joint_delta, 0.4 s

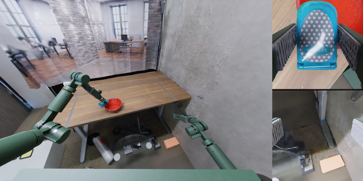R joints 112 -88 73 77 -8 -51 -157, 673 -425 -69, 75 -1 -66, -2 -100 -1, 85. L joints -139 -89 114 -75 -27 99 6, 686 296 94, 27 -24 -93, -58 -81 4, 51. Torso joints 221. Base. Camera 110 1 676, 79 0 -61, 0 -100 0

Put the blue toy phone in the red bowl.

L427456632638463400431493 B500500499
